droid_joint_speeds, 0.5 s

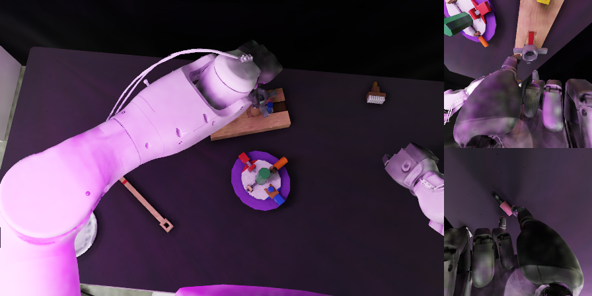R joints 117 -31 -90 86 -106 -29 -19, 478 -372 28, 28 -42 -86, -83 -56 0, 25, tips -46 -78 198, -43 -111 198, -24 -78 97, -4 -79 90, 16 -86 80. L joints 100 -17 -21 64 -85 19 -8, 587 5 166, 1 1 -100, 95 -32 1, 47, tips -48 73 197, -47 129 197, -24 82 99, -5 83 92, 16 87 82. Camera 238 50 953, 26 3 -97, 11 -99 0

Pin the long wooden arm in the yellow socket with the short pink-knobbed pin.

[-0.10, 0.00, 0.03, -0.10, 0.01, -0.03, 0.01, 0.72, 0.000, 0.000, 0.000, 0.000, 0.000, 0.000, 0.000, 0.000, 0.000, 0.000, 0.000, 0.000, 0.000, 0.000, 0.000, 0.00, 0.00, 0.00, 0.00, 0.00, 0.00, 0.00, 0.50, 0.000, 0.000, 0.000, 0.000, 0.000, 0.000, 0.000, 0.000, 0.000, 0.000, 0.000, 0.000, 0.000, 0.000, 0.000]
